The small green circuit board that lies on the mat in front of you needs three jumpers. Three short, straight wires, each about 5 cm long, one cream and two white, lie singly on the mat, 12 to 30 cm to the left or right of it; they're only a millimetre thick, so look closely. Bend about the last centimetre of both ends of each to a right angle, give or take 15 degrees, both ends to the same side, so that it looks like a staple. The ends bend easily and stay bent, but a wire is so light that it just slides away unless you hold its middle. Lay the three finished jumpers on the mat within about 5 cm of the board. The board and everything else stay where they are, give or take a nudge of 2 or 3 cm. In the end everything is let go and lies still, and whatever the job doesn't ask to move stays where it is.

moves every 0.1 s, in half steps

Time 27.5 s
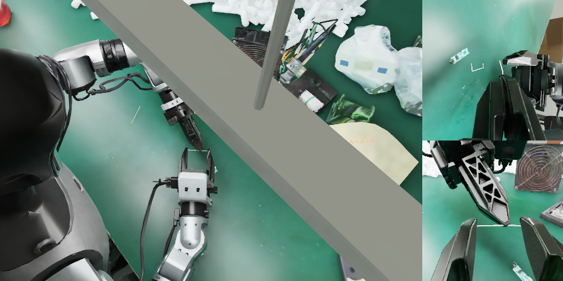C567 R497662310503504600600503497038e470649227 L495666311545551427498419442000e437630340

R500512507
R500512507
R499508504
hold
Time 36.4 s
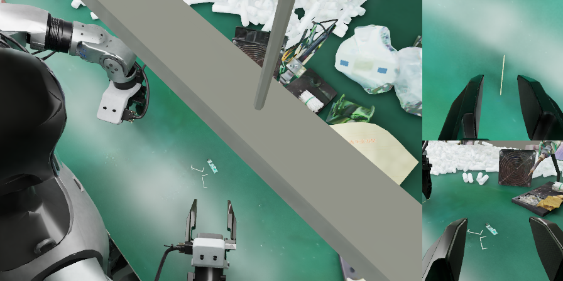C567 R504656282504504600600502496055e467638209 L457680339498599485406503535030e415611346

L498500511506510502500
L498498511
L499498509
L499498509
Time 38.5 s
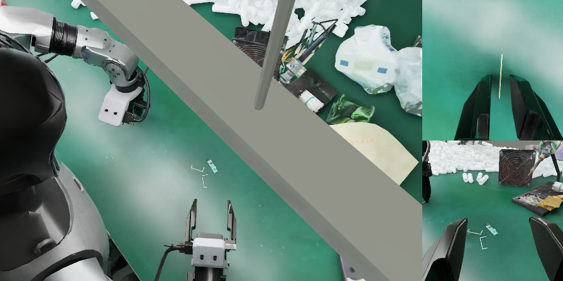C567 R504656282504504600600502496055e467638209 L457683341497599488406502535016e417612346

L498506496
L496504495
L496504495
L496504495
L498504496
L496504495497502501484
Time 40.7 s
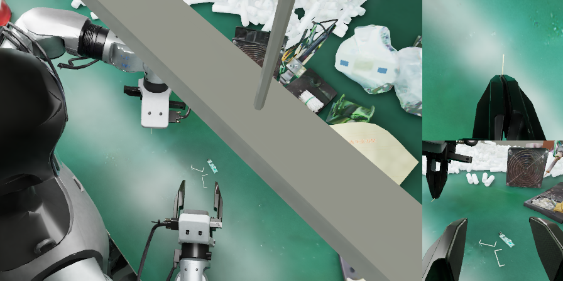C567 R498658292505505600600503495055e466642213 L470671328482593468402479494000e432613346

R485500526 L542480470486456522500e553484492
R485500526 L535484468484456523500
R486500524 L534490467484456523500
R487498523 L534486470486456522500
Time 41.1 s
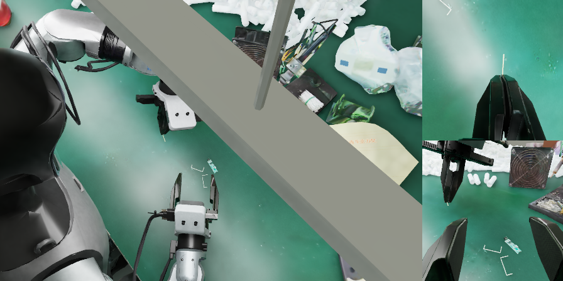C567 R496658296505505600600503495055e465643215 L475670322479587456411464473000e441613344

R487498523 L538484472484458521500
R487498523 L539482473484458521500
R487498523 L538480475485458519500e538488482
R490498522 L535482476485456519500e534486482
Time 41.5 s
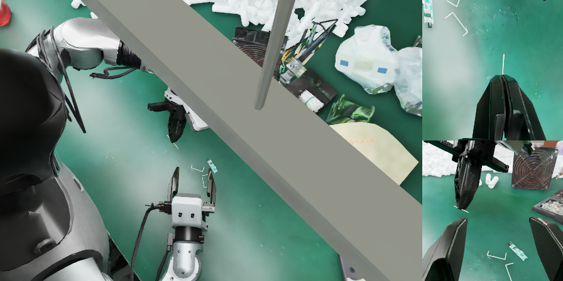C567 R495658299505505600600503495055e465644217 L481668317480580444425451456000e448614340

R491498521 L530486477486456522500
R491498521 L527490477483458522500
R491500518 L529488481484458521500
R491500518 L529486481485458519500
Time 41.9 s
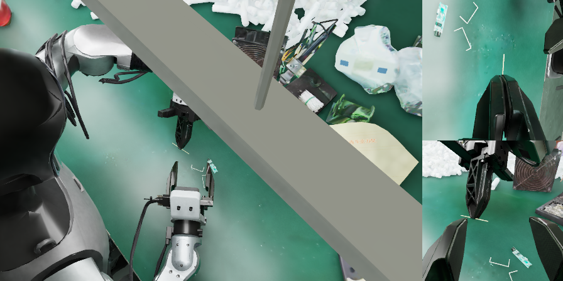C567 R494658301505505600600502495055e466646219 L485668313485573433446437444000e452614337

R492500516 L526486483486462517500
R494498513 L519488489489472512500
R495498511 L517490489489474512500
R495498511 L518490488489472512500
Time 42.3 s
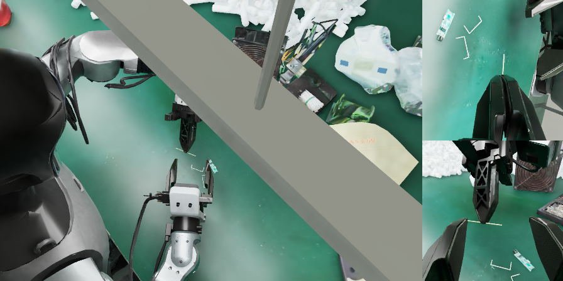C567 R494659303505505600600502495055e466646220 L487668311491568427463429440000e454616336

R494498513 L517490489489474512500
R495498511 L517488489487470513500
R495498511 L517488489484466516500
R495498511 L514488490485460519500e503498499
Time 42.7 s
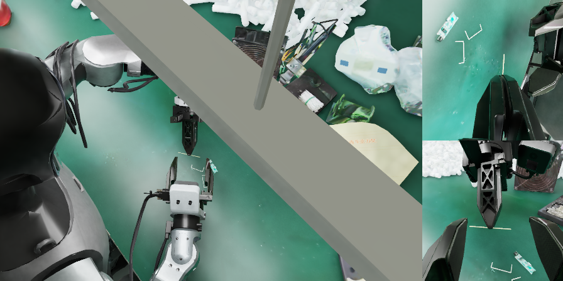C567 R494659304505505600600502495055e466646220 L489667309499562422482423439000e455617335

R493498510 L513490492485460519500
R494498508 L509490494489474512500
R496496507 L508490498494488506500
R496496507 L507490500
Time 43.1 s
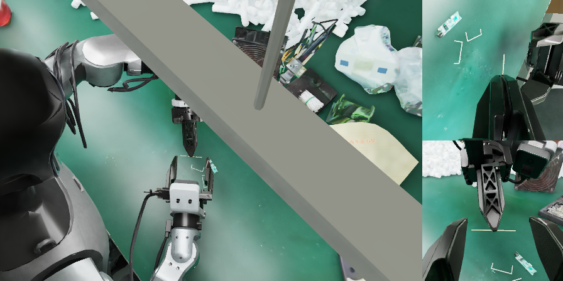C567 R494659304505505600600502495055e466647221 L489667308505559419497419441000e455617335

R494496506 L506490499
R495496504 L506490499
R498496503 L506490499
L504492501
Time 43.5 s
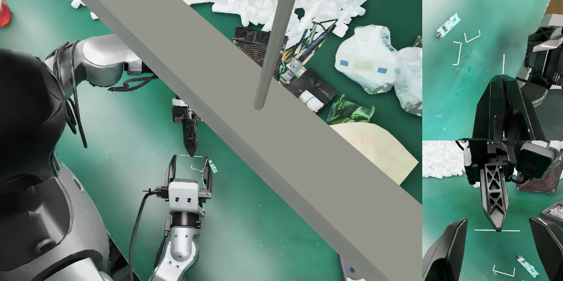C567 R493659305504505600600502496055e466647221 L490667308506558419497419442000e455617335

L503496499
hold
hold
hold
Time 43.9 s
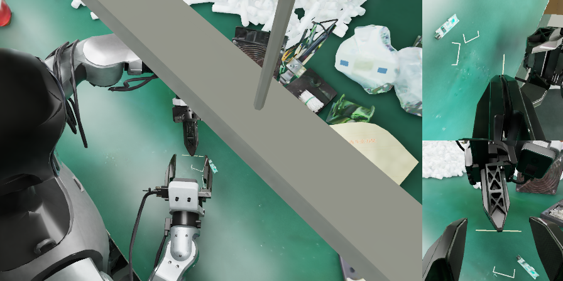C567 R493658305504505600600502496055e466647221 L490666308506558419497419442000e455617334

hold
R499508504501504503482
R501516510501506506482
R500516507499506504490
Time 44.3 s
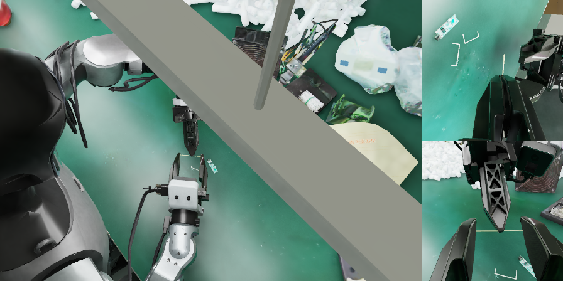C567 R493660306506504600600504493038e466648222 L490666308506558419497419442000e455617334

R500516507
R500514507
R500514507
R499512504
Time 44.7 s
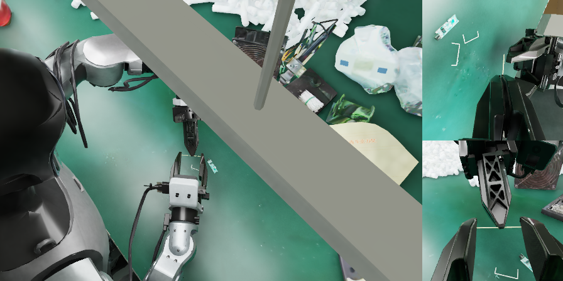C567 R493662307507505600600504493038e466648224 L490666308506558419497419442000e455617334

R498512506
R500514507
R500516507
R498512503
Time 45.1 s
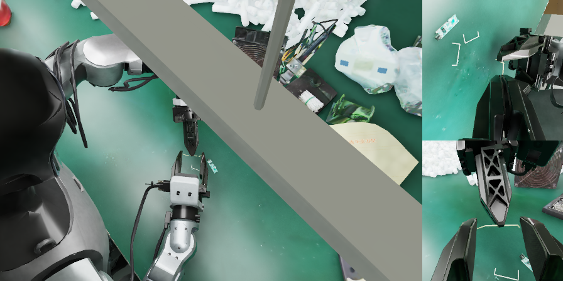C567 R494663309507505600600504492038e466649225 L490666308506558419497419442000e455617334

R499508502
hold
hold
hold
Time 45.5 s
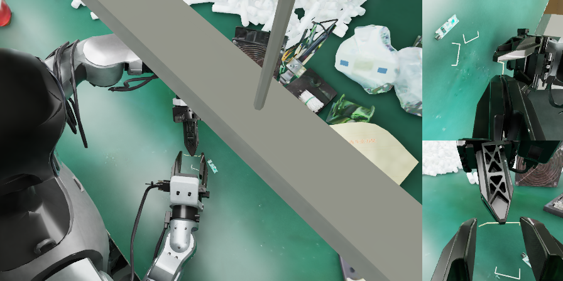C567 R493664309507505600600504492038e466649226 L490666308506558419497419442000e455617334

hold
R500500500
R503500499
R503500499500500500489
R503500499500500500489
R504500498500500500494
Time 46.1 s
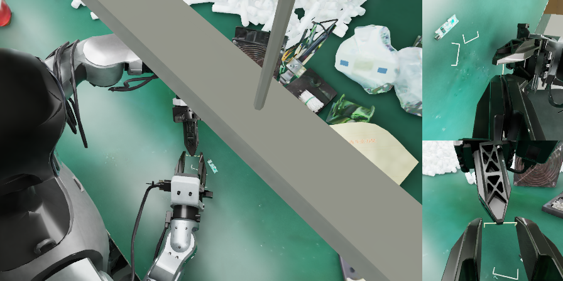C567 R494664309508505600600504492028e466649226 L490666308506558419497419442000e455617334

hold
hold
hold
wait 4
R500500500500500500509
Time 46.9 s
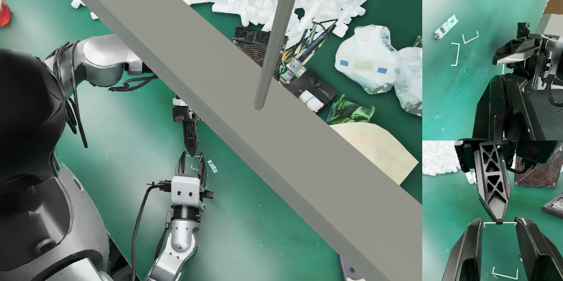C567 R494664309507505600600504493029e466649226 L490666308506558419497419442000e455617334

R500500500500500500509
R502500501500502500506
hold
hold
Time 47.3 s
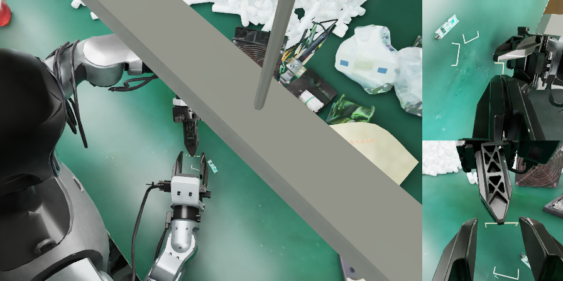C567 R494664309507505600600504493037e466649226 L490666308506558419497419442000e455617334

hold
hold
R497482476500500500519 L501504503
R496464452500500500519 L501508506
R499464461502500501510 L498510506
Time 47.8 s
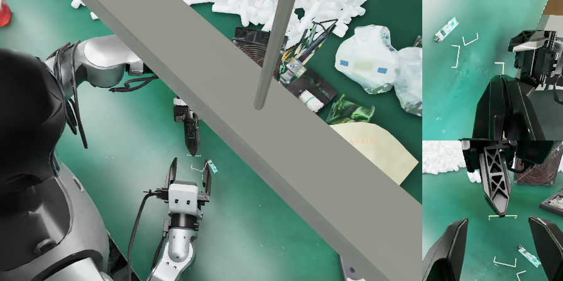C567 R493662304507506600600504493054e465647221 L490666308507557418496418443000e456617334

R506474470 L509522511517504497500
R509488468 L520532513532508495500
R512490460 L531536516543512493500
R515490462 L534534518546512492500
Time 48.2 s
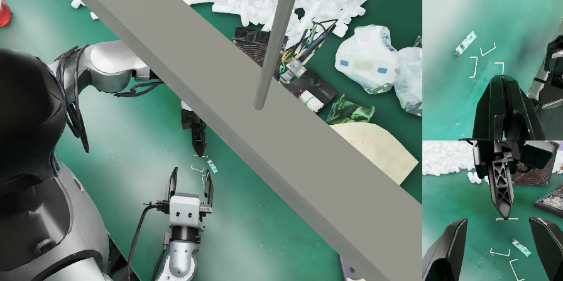C567 R494660298507506600600505493055e464644216 L495671310505570429489430430000e459617330

R517488468 L531536518546512492500
R516490469 L528536519546510492500
R513492473 L528532516546512492500
R514494476 L527528513544512491500
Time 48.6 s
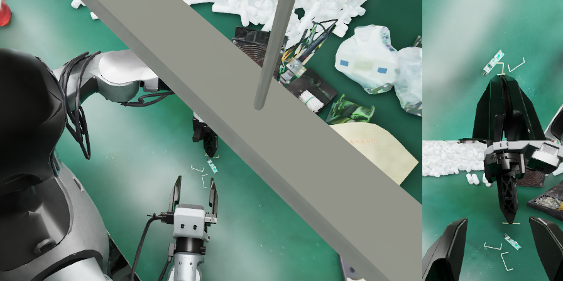C567 R496658293507505600600504493055e465642213 L500677313505587450480452415000e463616326

R510496485 L517518511531508494500
R509498487 L512518511531506494500
R508500488 L513518506531508494500
R507500490 L512516501527508496500
